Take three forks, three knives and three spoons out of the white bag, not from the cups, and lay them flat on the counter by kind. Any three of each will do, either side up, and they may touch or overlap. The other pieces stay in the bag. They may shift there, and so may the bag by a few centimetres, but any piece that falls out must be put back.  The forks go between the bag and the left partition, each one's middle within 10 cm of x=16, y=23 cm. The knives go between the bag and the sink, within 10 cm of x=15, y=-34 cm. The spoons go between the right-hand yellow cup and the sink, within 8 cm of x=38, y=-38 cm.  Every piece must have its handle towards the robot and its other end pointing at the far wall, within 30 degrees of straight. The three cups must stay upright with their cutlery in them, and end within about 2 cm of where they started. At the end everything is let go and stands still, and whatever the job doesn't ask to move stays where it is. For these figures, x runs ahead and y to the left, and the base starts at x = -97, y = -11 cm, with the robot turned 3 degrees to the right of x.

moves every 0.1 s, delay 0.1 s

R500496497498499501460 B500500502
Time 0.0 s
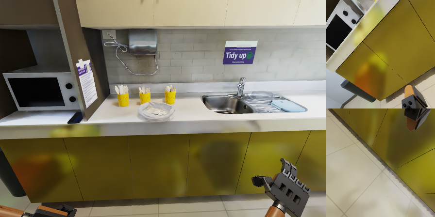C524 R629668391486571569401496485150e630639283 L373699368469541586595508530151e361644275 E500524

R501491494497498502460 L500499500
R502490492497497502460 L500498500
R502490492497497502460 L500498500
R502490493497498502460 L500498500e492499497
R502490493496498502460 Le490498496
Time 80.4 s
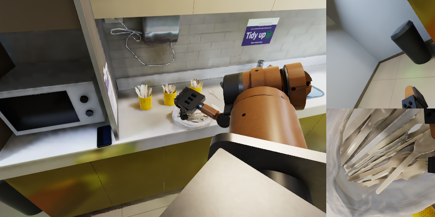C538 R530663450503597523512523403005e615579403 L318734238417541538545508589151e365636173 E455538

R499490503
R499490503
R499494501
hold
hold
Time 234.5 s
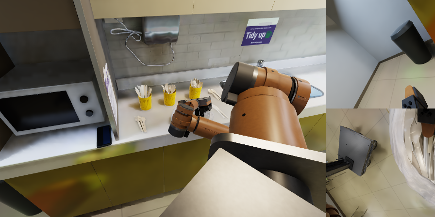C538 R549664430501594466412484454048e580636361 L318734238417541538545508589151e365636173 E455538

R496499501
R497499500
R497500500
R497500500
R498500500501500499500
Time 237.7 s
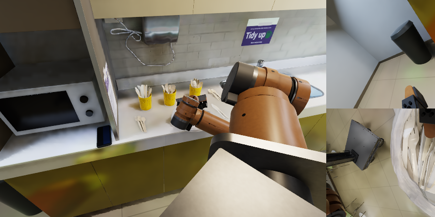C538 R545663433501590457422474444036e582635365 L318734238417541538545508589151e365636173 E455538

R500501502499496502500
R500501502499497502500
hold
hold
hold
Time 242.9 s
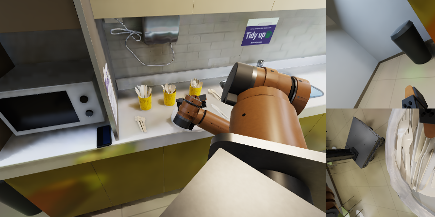C538 R544665434501590456425472440036e584635363 L318734238417541538545508589151e365636173 E455538

R499500497
hold
R500500498
R500500498
R499500498
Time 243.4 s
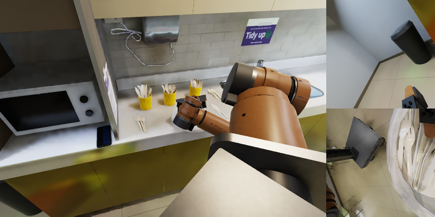C538 R544665433502590456425472440036e584635363 L318734238417541538545508589151e365636173 E455538

hold
R500500498
R500499498
R500500498
R499500498
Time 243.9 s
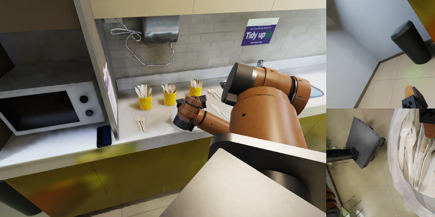C538 R544665432501590456425472440036e584636362 L318734238417541538545508589151e365636173 E455538

hold
hold
hold
hold
R500500501496502502500
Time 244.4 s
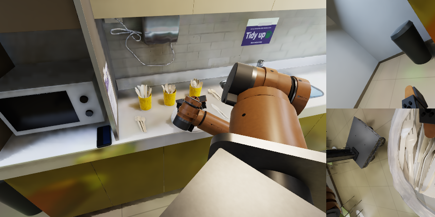C538 R544665432502590456425472440036e583636362 L318734238417541538545508589151e365636173 E455538

R501499501492504505500
R500498502491504506500
R500498502491504506500
R499498501495503504500
R499499500
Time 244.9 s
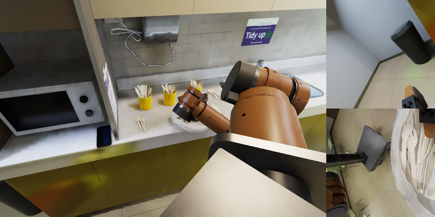C538 R544665432492583444425458449035e579635367 L318734238417541538545508589151e365636173 E455538

R500500498
hold
hold
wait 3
R500497500
R500494500
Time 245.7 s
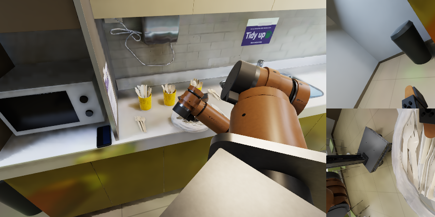C538 R544664432491582444425457450035e579635367 L318734238417541538545508589151e365636173 E455538

R499492500
R499491500
R499490501
R500490501
R500490500
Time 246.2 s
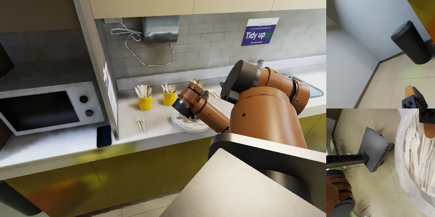C538 R544660432491582444425457450035e577635370 L318734238417541538545508589151e365636173 E455538

R499490500
R499494501
hold
Re496501497
Re496501497
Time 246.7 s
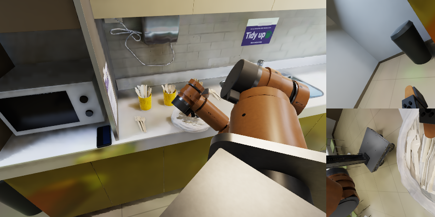C538 R544657432491582444425457450035e576634372 L318734238417541538545508589151e365636173 E455538

hold
hold
hold
hold
hold
hold
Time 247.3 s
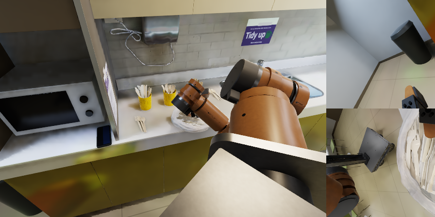C538 R544657432491582444425457450035e576634371 L318734238417541538545508589151e365636173 E455538

hold
R502498507503500499500e506499501
R506492525512499498500e522496504
R508484542522496497500e541490507
R503478548527491496500e553483509
R493477542526485496500e557476511
R482484527522479496500e556470511
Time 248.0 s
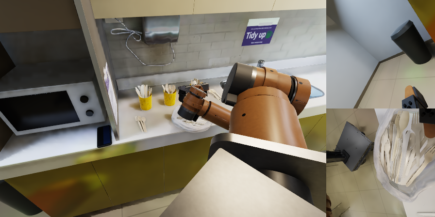C538 R544649450496597474430479432035e592629374 L318734238417541538545508589151e365636173 E455538

R476495509516477496500e549468509
R478505495509479496500e537472507
R487507493504487497500e522481505
R497504497501495498500e508493503
hold
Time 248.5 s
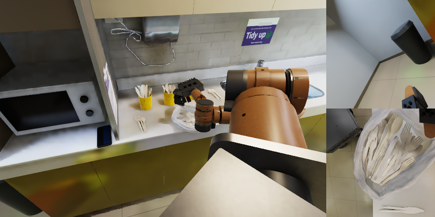C538 R533648453505600496455498411035e611617378 L318734238417541538545508589151e365636173 E455538

hold
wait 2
R502500500498502499500e495504501
R506503498494507498500e482512502
R507508491488511497500e468520502
R504513480482511495500e457523503
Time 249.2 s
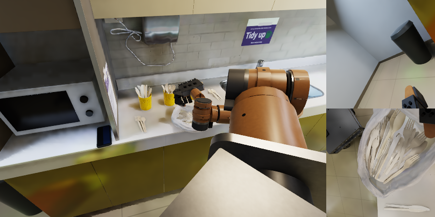C538 R536649452508599488449494414035e607619379 L318734238417541538545508589151e365636173 E455538

R497514470479507495500e453521504
R492510467481503496500e459515503
R492505477487500498500e473508502
R494501491495499500500e489503501
R498499498
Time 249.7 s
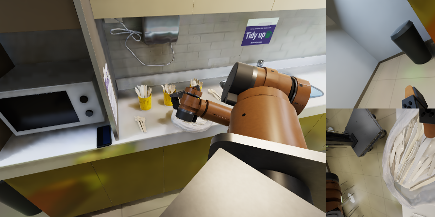C538 R535655439515590459441474423035e589627380 L318734238417541538545508589151e365636173 E455538

R500500500
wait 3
R500504497
R501509494
R501511493
R501511493
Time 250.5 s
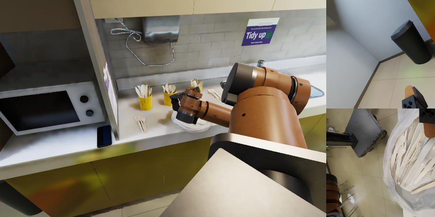C538 R535657437514590459441474423035e589628378 L318734238417541538545508589151e365636173 E455538

R501511493
R501511493
R501507496e499504491
R501507498e498504492
R500509499
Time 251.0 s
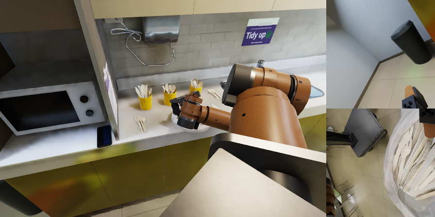C538 R536662434515590459441474423035e591630374 L318734238417541538545508589151e365636173 E455538

R500507499
R500505500
R500505500
R500504500
R500503500
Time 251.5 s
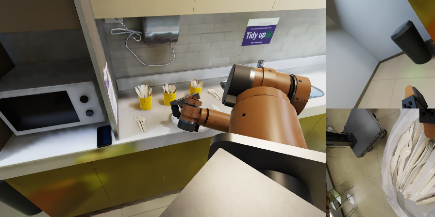C538 R535665434515590459441474423035e592630372 L318734238417541538545508589151e365636173 E455538

R499502500
R497501500
R494500501e491503499
R494500501e490504499
R495500500
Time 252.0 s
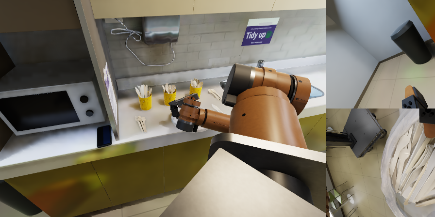C538 R534666434515590458441474423035e590631372 L318734238417541538545508589151e365636173 E455538

R496500501
R496500501
R496500501
R496500501
R498498500
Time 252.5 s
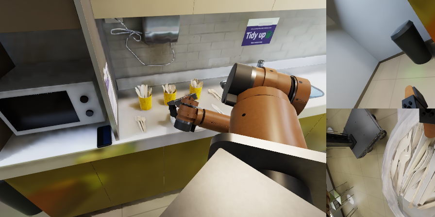C538 R532666435515590459441474423035e588631372 L318734238417541538545508589151e365636173 E455538

R499496500
R501494504
R503493508
R503496506
R501499502
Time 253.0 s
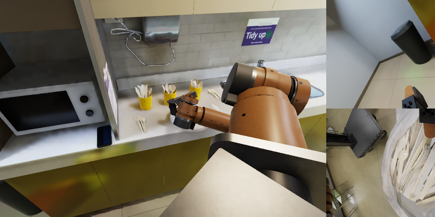C538 R532664437515590458441474423035e587631373 L318734238417541538545508589151e365636173 E455538

Re496502497
Re496502497
hold
hold
hold
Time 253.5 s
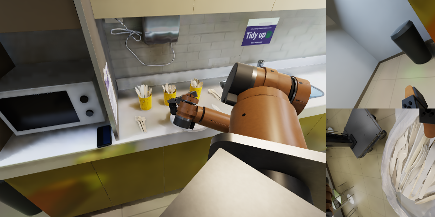C538 R532663437515590458441474423035e587631373 L318734238417541538545508589151e365636173 E455538

hold
R502499500500500498500
R505498500501500497500
R505498501501500498500
R505499501500500498500
R503501501500500497500
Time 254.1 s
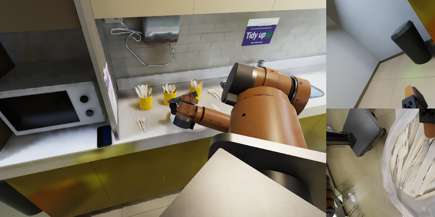C538 R534663437518590459440477423035e586631373 L318734238417541538545508589151e365636173 E455538

R502503501501500496500
R501502500501500497500
R500502500
R500503500
R500503500
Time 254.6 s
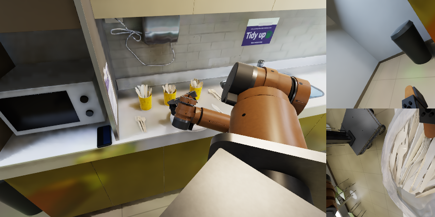C538 R535664437521589460439480423035e586631374 L318734238417541538545508589151e365636173 E455538

R500503500
hold
hold
R500502500e498503494
R500503500e498503494
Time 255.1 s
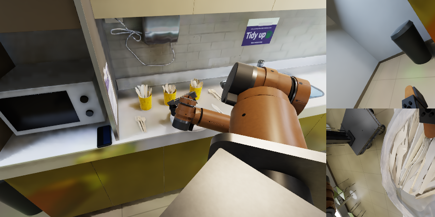C538 R535665437522589460439480423035e586631373 L318734238417541538545508589151e365636173 E455538

R500502499
R500502500
R500503500
R500502500
R500501499
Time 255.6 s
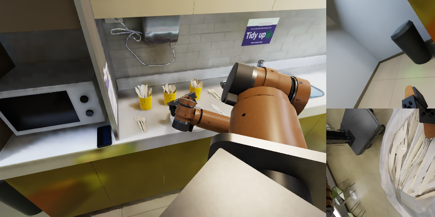C538 R535666437522589460439480423035e586632372 L318734238417541538545508589151e365636173 E455538

hold
R500500498
R499500498
hold
hold
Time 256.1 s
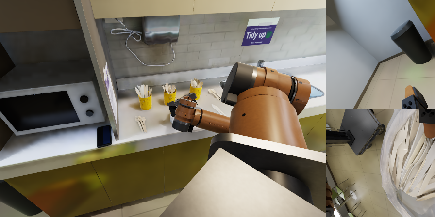C538 R535666437522589460439480423035e586632372 L318734238417541538545508589151e365636173 E455538

hold
hold
R500500498
R500500497
hold
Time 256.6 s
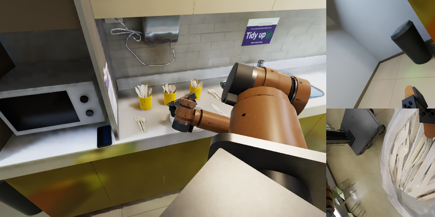C538 R535666436522589460439480423035e586632371 L318734238417541538545508589151e365636173 E455538

R500500499
R499500498
hold
R500499499
R499498499
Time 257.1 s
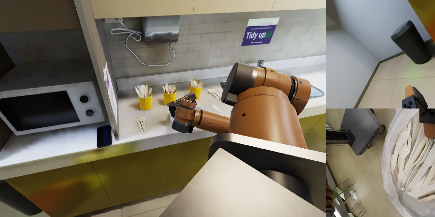C538 R535666436522589460439480423035e585632371 L318734238417541538545508589151e365636173 E455538

R499497499
R499497499
R499497499
R499497499
R499498499
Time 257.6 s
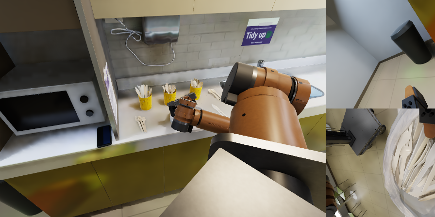C538 R534665435522589460439480423035e585632371 L318734238417541538545508589151e365636173 E455538

hold
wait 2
R500500500500499502500
R500500500500498502500
R501500500501497502500
R500500500502495503500
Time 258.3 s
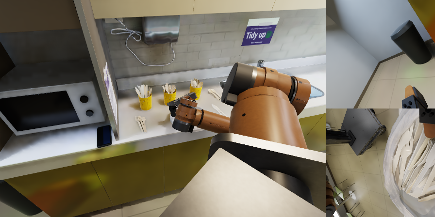C538 R534665435521590460441479422035e587632371 L318734238417541538545508589151e365636173 E455538

R502500500502494503500
R502500500502494504500
R501500500502494504500
R501500499502494504500
R501500499502493504500
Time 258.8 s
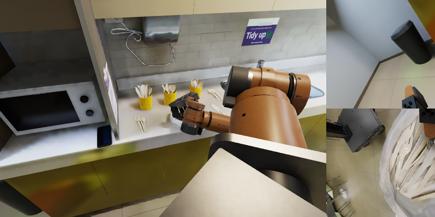C538 R534665435519592466451479415035e596630367 L318734238417541538545508589151e365636173 E455538

R502501499502493504500
R502500500502494504500
R502500500502495504500
R502500499501495503500
R502500499501496502500
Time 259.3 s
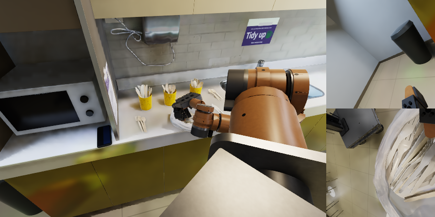C538 R534665435516595472462479410035e607626363 L318734238417541538545508589151e365636173 E455538

R501499500501497502500
R500499499500497502500
hold
hold
hold
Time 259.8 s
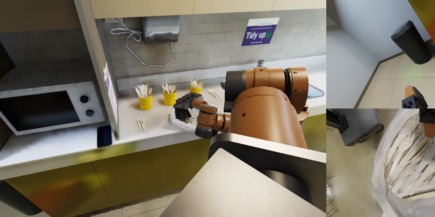C538 R534665435515595473466479408035e611624361 L318734238417541538545508589151e365636173 E455538

hold
hold
hold
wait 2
R500501500
R500502500501501500500
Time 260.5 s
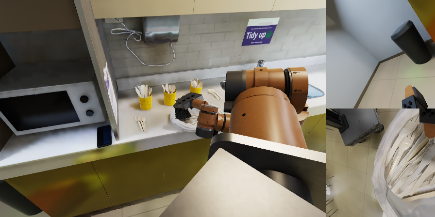C538 R534665435514595473467479408035e612624361 L318734238417541538545508589151e365636173 E455538

R500502500
R500503500
hold
hold
hold
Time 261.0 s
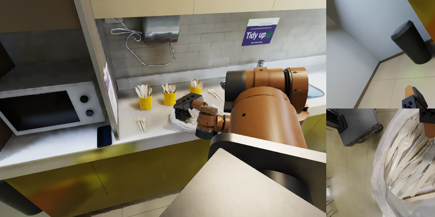C538 R534666435514595474466480408035e611624361 L318734238417541538545508589151e365636173 E455538

hold
hold
R500500500500500500493
R499499501499500499493
hold
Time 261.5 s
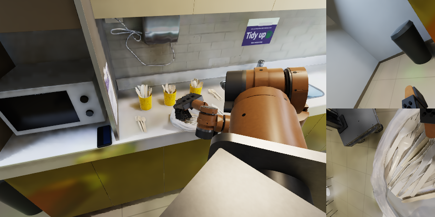C538 R534666435514595473466480408028e611624361 L318734238417541538545508589151e365636173 E455538

hold
hold
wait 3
R500497500
R499494500
R499493500501500501500
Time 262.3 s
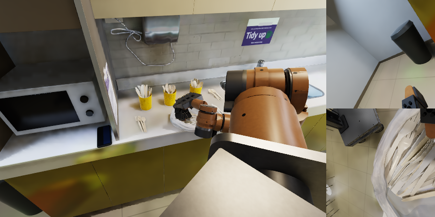C538 R534665435515595473466479408029e610624362 L318734238417541538545508589151e365636173 E455538

R499493501
R499492502
R498490504
R498489505
R498489505
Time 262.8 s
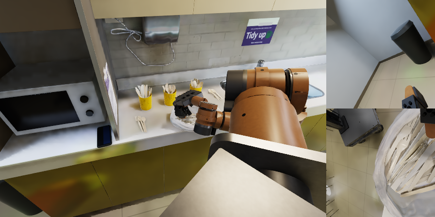C538 R533661436514595474466480408029e610624364 L318734238417541538545508589151e365636173 E455538

R498489505
R498489505
R498489505
R498490505
R498490505
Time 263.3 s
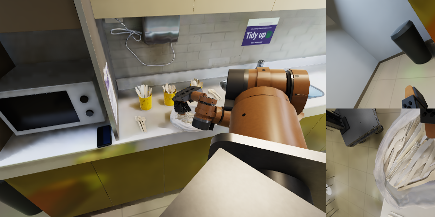C538 R532655439514595474466480408028e608624369 L318734238417541538545508589151e365636173 E455538

R498489505e499496513
R498489505e499495514
R498489505
R499494503
R500497501
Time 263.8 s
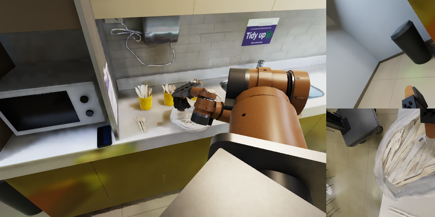C538 R532650441514595474466480408028e606623374 L318734238417541538545508589151e365636173 E455538

hold
hold
hold
R501500504
R501500508
